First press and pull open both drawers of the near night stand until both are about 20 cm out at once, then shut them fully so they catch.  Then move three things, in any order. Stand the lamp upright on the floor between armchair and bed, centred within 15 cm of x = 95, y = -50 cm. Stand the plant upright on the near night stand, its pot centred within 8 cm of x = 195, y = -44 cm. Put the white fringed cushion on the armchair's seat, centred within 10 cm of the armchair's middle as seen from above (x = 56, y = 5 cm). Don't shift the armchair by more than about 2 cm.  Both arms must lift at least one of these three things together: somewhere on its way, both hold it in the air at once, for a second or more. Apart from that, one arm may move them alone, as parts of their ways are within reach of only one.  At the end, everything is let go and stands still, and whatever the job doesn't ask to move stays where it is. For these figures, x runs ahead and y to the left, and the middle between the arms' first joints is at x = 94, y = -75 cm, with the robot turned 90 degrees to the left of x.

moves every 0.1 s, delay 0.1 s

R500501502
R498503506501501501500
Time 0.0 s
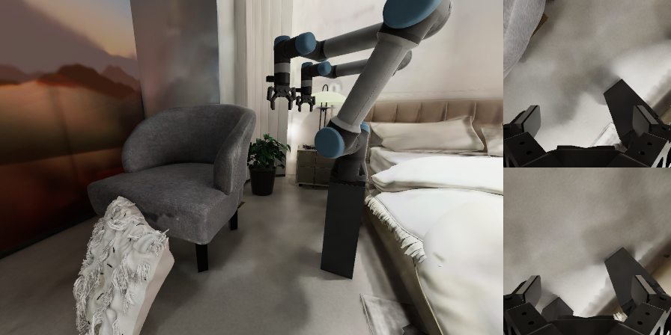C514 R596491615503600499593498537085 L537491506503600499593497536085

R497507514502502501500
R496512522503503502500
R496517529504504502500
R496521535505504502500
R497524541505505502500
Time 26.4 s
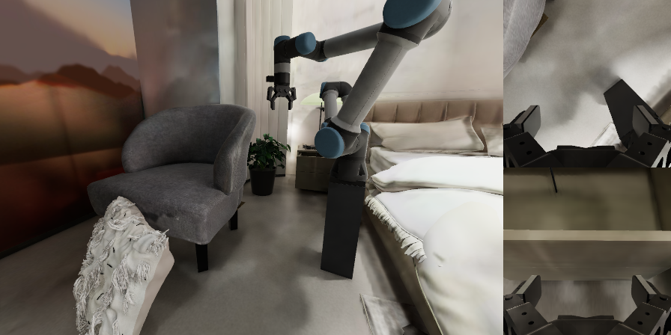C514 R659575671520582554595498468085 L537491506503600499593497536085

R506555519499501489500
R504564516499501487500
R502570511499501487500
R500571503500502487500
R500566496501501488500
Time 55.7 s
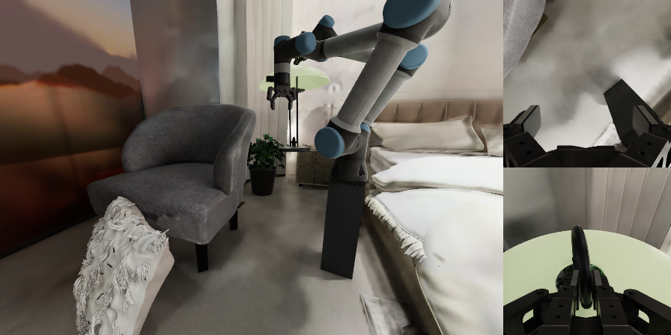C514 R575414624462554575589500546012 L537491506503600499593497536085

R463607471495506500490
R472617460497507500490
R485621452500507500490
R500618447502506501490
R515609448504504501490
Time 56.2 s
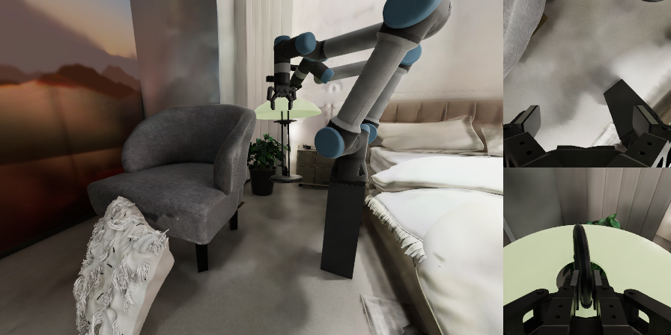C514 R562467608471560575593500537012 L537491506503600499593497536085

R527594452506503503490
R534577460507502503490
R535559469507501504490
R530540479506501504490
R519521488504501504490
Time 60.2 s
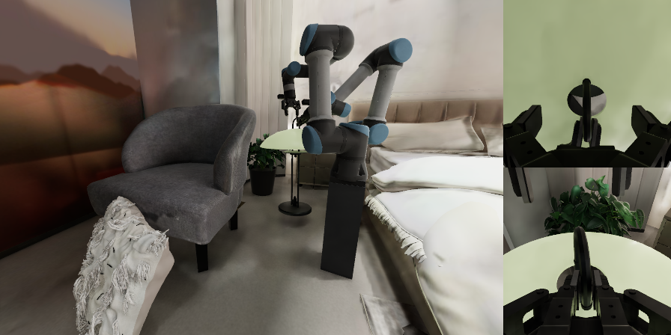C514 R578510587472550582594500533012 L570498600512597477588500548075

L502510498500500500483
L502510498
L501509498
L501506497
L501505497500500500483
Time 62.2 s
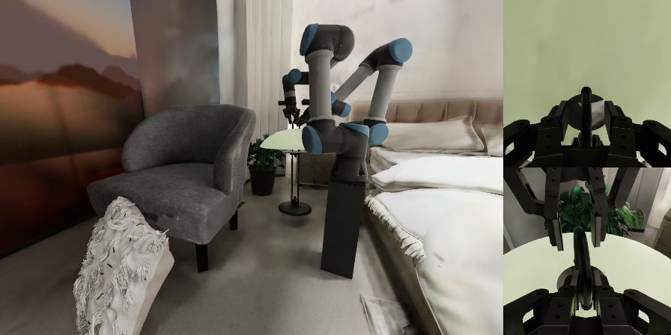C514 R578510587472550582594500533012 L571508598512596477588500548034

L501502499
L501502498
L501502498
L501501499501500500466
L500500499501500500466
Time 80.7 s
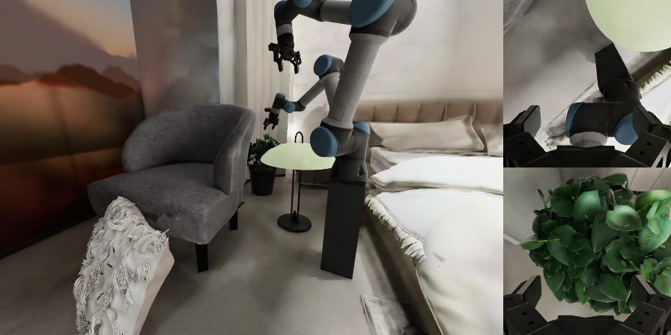C514 R539530699472591532578501563085 L545449509512597477588500548085

R506599578494497501500
R513599570494496502500
R518597561495497502500
R521592552496497503500
R523586542496498503500
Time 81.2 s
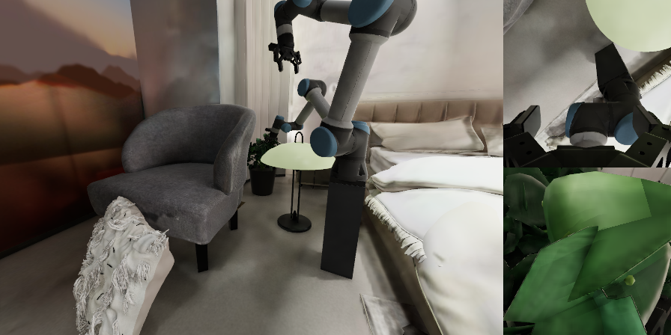C514 R544573732469592523574509566085 L545449509512597477588500548085

R523577534497498503500
R521567525497499503500
R518555518
R514541512498499501500
R509526507
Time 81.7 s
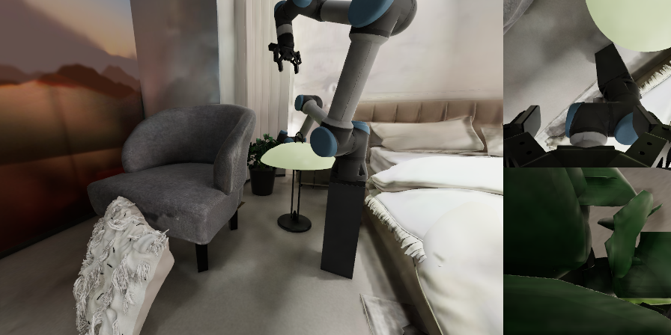C514 R553603745464592518572515567085 L545449509512597477588500548085

R504512503
R502505500
R501502500
R501502500
R501502499
R501503499
R501503499
R501502499
R501502499
R501502499
R501502499
R501502499
R501502499
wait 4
R499505499500500501488
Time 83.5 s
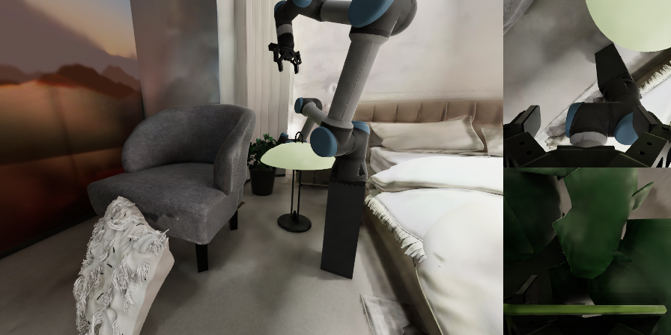C514 R555608746464592517572515568085 L545449509512597477588500548085

R498510498500500501488
R497512497500500500488
R497511498
R496508499
R497508499500500500487
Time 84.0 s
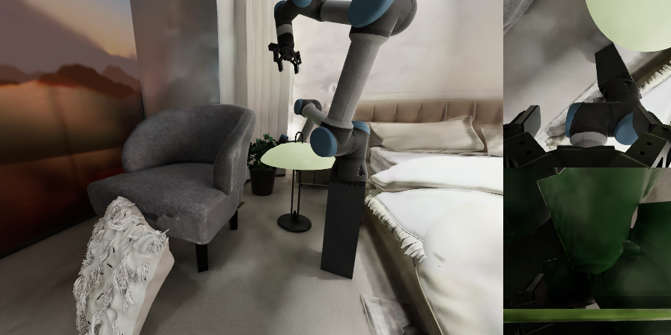C514 R554612745464592517572516568073 L545449509512597477588500548085

R497506499500500500487
R497506500501500500488
R496505500
R497505500
R497504500
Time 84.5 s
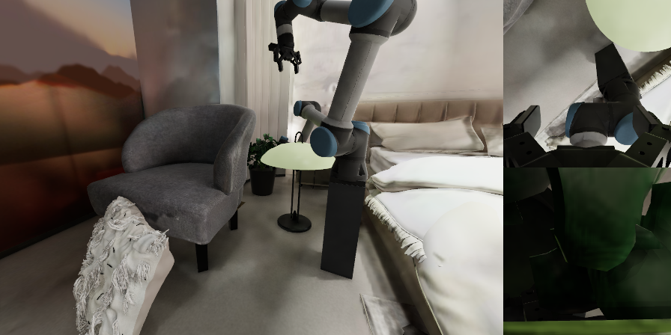C514 R554616744464592517572516568060 L545449509512597477588500548085

R497504501
R497503501
R497503500
R497502500
R497502500
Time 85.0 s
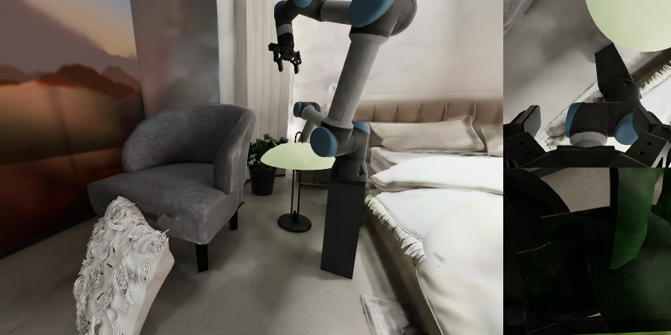C514 R553618744464592517572516568060 L545449509512597477588500548085

R497502501
R497502501
R497501501
R498501500
R498501500
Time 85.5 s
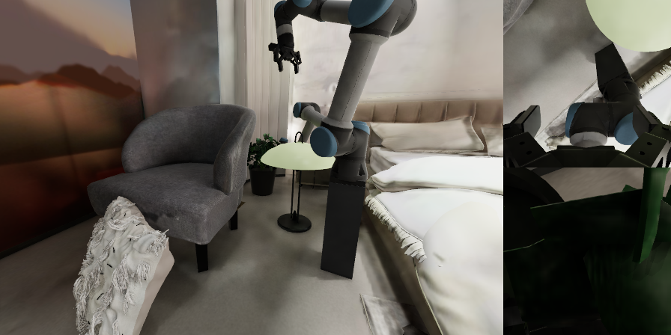C514 R553619744464592517572516568060 L545449509512597477588500548085

R498502500
R497502500
R497502500
R497502500
R498502500
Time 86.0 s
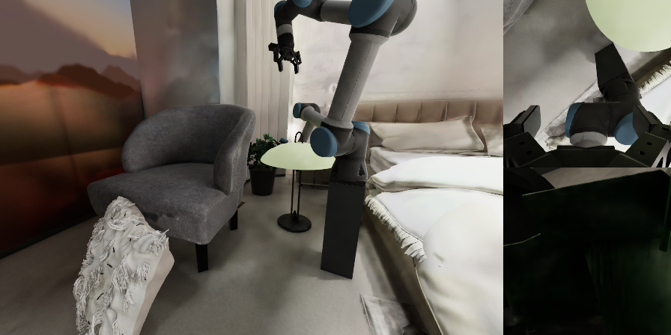C514 R553620744464592517572516568060 L545449509512597477588500548085

R498500501500500500460
R498499501500500500460
R498499501500500500460
R498499501500500500460
R499498501500500500470
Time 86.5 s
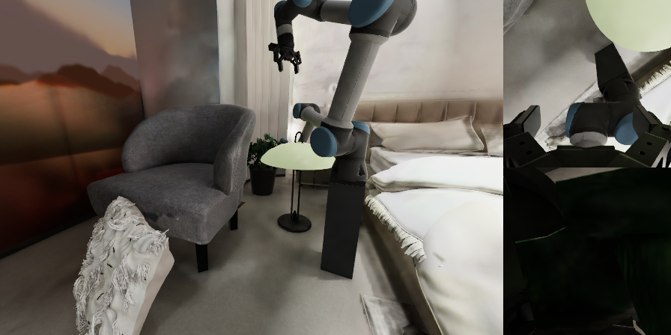C514 R553621744464592517572516568024 L545449509512597477588500548085

R500499501500500500482
R501497499500500499483
R500497501501500499483
R500496500
R499497502
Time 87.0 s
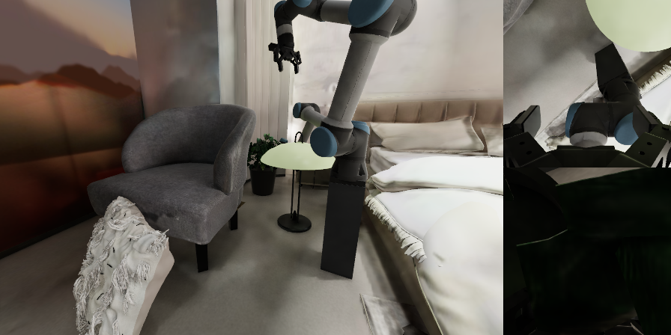C514 R553620743464592517572516568017 L545449509512597477588500548085

R499497502
R499497501
R499497501
R499497501
R499496502
R499496502
R499497501
R498497501
R498496502
R498496502
R497495500
R496494499501500499490
R494491497502500498490
R492489496503500497490
R490486494504500497490
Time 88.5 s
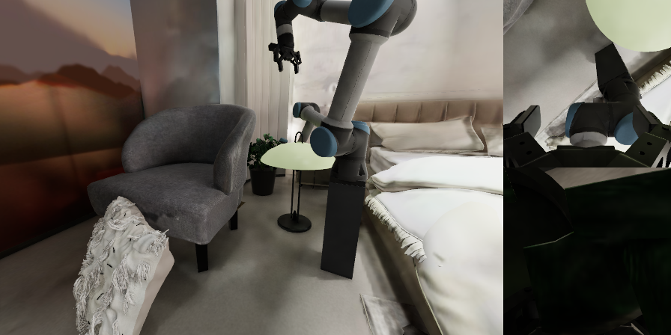C514 R552620742465592518572514568017 L545449509512597477588500548085

R488484492505500496490
R483479487507500494490
R478475483509499492490
R474473479510499491490
R474474478510499491490
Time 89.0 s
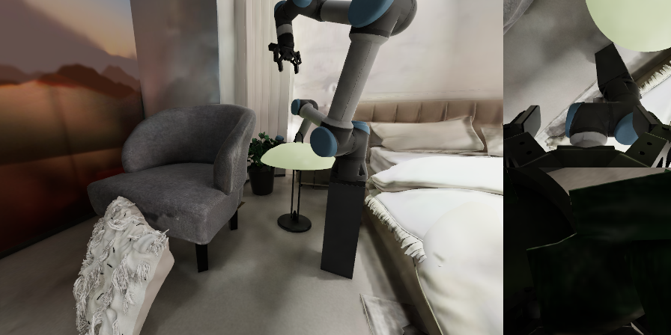C514 R547613737474593526573501568017 L545449509512597477588500548085

R478479482508500493490
R483484487506500495490
R486488490505500496490
R486488490505500496490
R487489491504500497490
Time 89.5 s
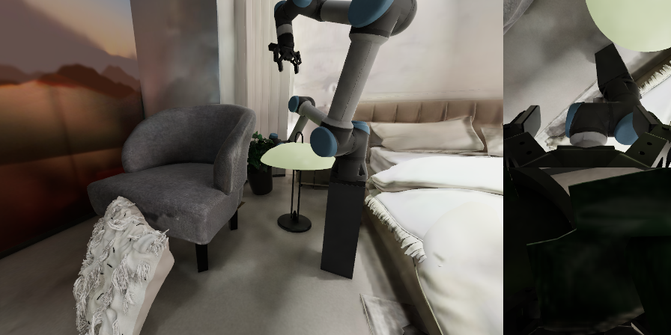C514 R539607730484592536572486568017 L545449509512597477588500548085

R488490490504500497490
R487490490504499497490
R486489489505499496490
R486490489504500496490
R488491490504500497490
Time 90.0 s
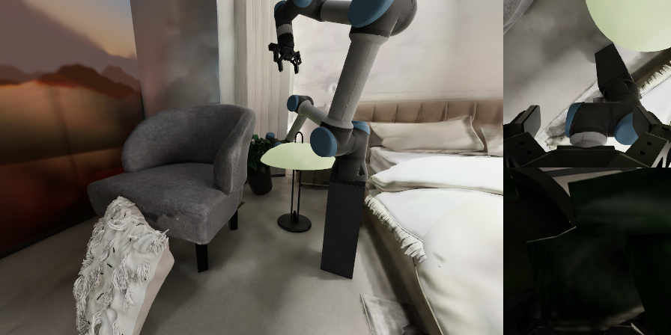C514 R535604726489591541571478567017 L545449509512597477588500548085

R488491490504500497490
R487491490504499497490
R486491489504500496490
R486491489504500496490
R487492490504500496490
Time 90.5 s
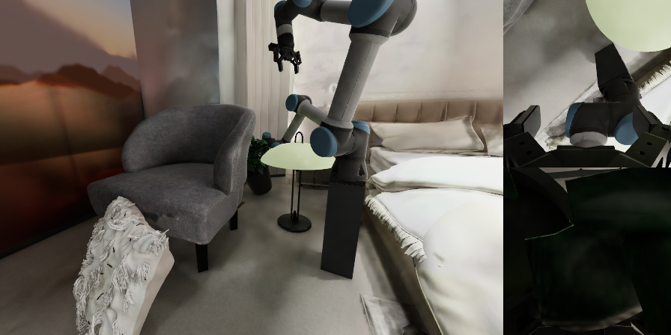C514 R530602722495589546569470565017 L545449509512597477588500548085

R487493490504500496490
R487493490504500496490
R487493490504500496490
R487494490504500496490
R489495492504500497490
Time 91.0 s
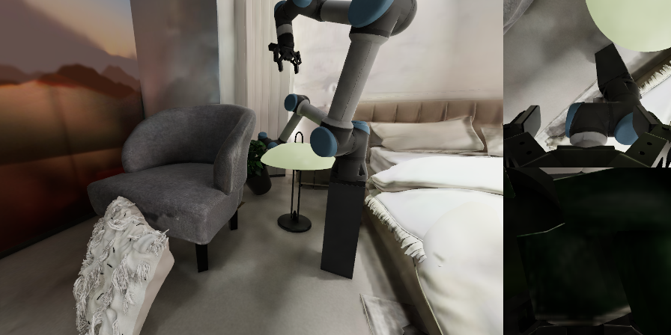C514 R525599717500586551567462564016 L545449509512597477588500548085

R500500500500500500485
R500500500500500500485
R506501503498500501485
hold
hold
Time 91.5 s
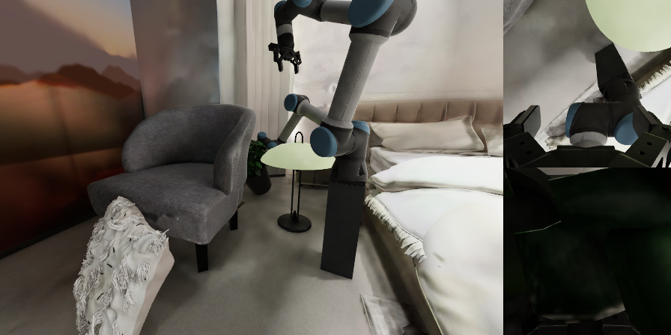C514 R525599716500586551567462563015 L545449509512597477588500548085

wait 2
R498499497501500499490
R496498495502500498490
R493497492503500497490
R490496490503500496490
R490496491503500496490
R489496491504500496490
R489496491505500497490
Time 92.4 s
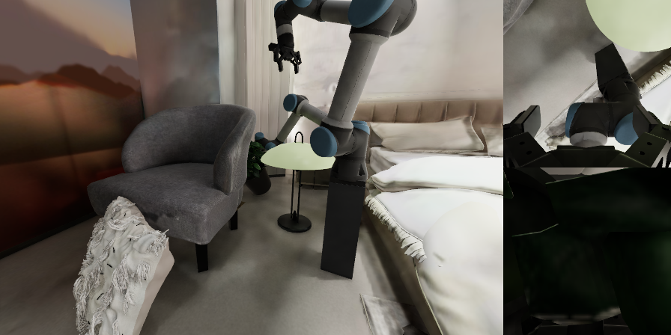C514 R521598713504584555565456562015 L545449509512597477588500548085

R489496491504500497490
R489495492504500497490
R489494492504500497490
R488492491504500496490
R488490492504500496490
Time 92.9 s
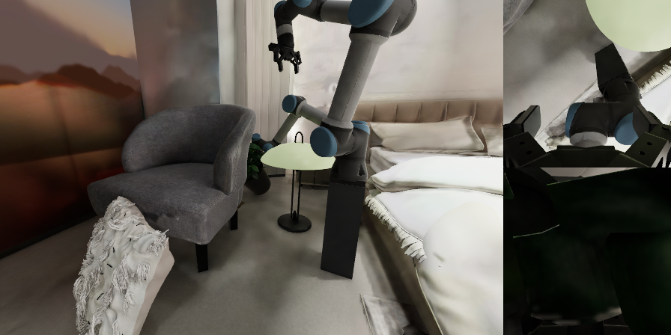C514 R517597708509580559562449560014 L545449509512597477588500548085

R489487494504500497490
R491484496505500498490
R494479499504501499490
R496474502504501499490
R499468506503501501490
